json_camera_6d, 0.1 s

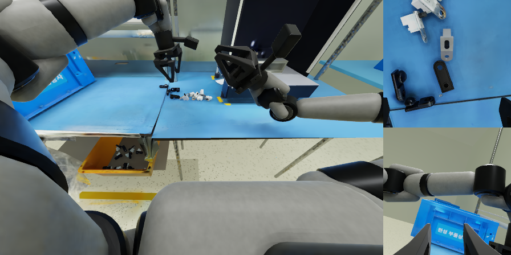R 66 -168 265, -87 -29 -40, 10 -89 44, 26. L -68 -211 457, 18 70 69, -15 71 -69, 90. Base. Camera 296, 0 -69 -72
{"right": {"position": [0.066, -0.168, 0.265], "rotation": [0.486, -0.343, -0.804, 0.098, -0.892, 0.440], "gripper": 0.026}, "left": {"position": [-0.068, -0.211, 0.457], "rotation": [0.972, -0.021, -0.233, -0.149, 0.712, -0.686], "gripper": 0.090}, "base": [0.000, 0.000, 0.000]}

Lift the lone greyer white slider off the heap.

{"right": {"position": [0.066, -0.168, 0.264], "rotation": [0.487, -0.343, -0.803, 0.098, -0.892, 0.441], "gripper": 0.025}, "left": {"position": [-0.068, -0.211, 0.457], "rotation": [0.972, -0.021, -0.233, -0.149, 0.712, -0.686], "gripper": 0.089}, "base": [0.010, 0.001, -0.003]}
